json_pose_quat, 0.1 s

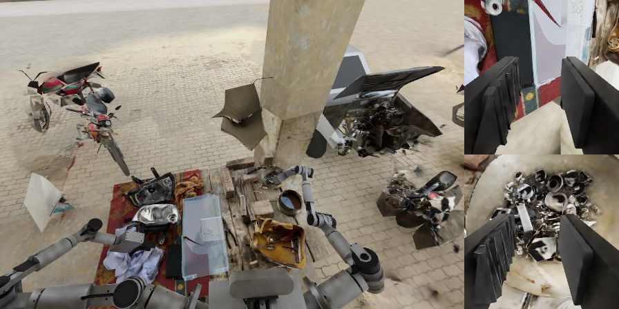R 708 -294 81, 47 19 -86, 52 -85 10, 33. L 255 468 187, 7 -64 -77, 6 -76 64, 30. Camera -122 73 1206, 70 -4 -72, -7 -100 -1
{"right": {"position": [0.708, -0.294, 0.081], "rotation": [0.025, -0.924, -0.276, -0.262], "gripper": 0.033}, "left": {"position": [0.255, 0.468, 0.187], "rotation": [0.341, 0.939, 0.039, 0.022], "gripper": 0.030}}

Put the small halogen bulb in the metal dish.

{"right": {"position": [0.679, -0.236, 0.070], "rotation": [0.076, -0.882, -0.386, -0.260], "gripper": 0.032}, "left": {"gripper": 0.029}}
